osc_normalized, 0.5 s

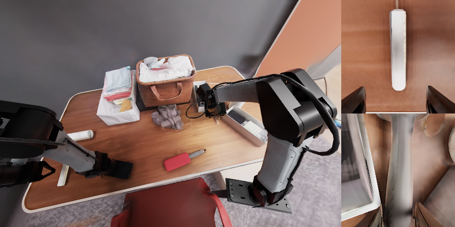R 367 -190 21, 34 -38 -86, 3 -91 41, 32. L -68 532 109, 18 8 -98, 34 -94 -2, 59. Camera -47 -29 579, 56 16 -81, 17 -98 -8

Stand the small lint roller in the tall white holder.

[-0.002, 0.003, 0.023, 0.013, 0.000, 0.009, 1.00, 0.000, 0.000, 0.000, 0.000, 0.000, 0.000, -0.21]
